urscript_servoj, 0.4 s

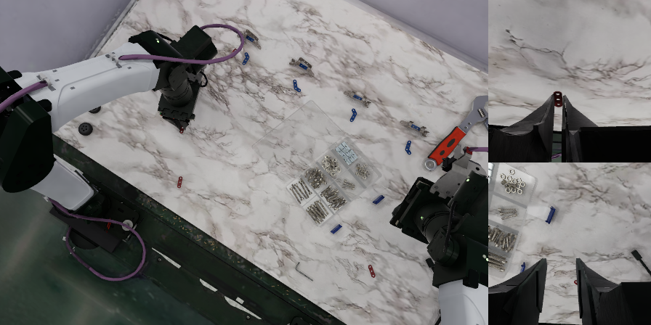R joints 5 86 64 -41 -1 0, 330 -273 124, 46 5 -89, 10 -100 0, 30. L joints -12 102 66 -54 0 -29, 270 236 44, 2 1 -100, 30 -96 0, 8. Camera 149 -12 770, 15 10 -98, 52 -85 -1
servoj([0.0943, 1.5088, 1.1229, -0.7162, -0.0115, 0.0002]) # right
rq_move(167) # right
servoj([-0.2083, 1.7784, 1.1524, -0.9421, -0.0060, -0.4979]) # left
rq_move(231) # left

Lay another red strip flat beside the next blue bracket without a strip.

rq_move(168) # right
servoj([-0.3095, 1.8321, 1.3463, -0.9149, -0.0723, -0.5117]) # left
rq_move(255) # left
